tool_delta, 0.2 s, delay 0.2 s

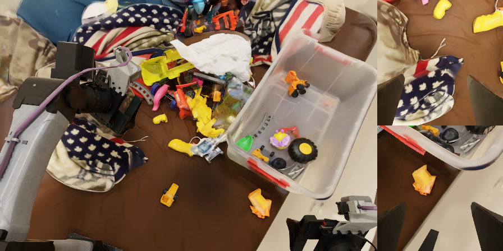R 269 591 16, -6 62 78, 99 11 -1, 87. L -183 574 279, 35 85 39, 77 -2 -64, 83. Camera 770, -1 92 40, 100 1 0

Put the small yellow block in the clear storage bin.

R464480531525524482500 L513501563482508526477
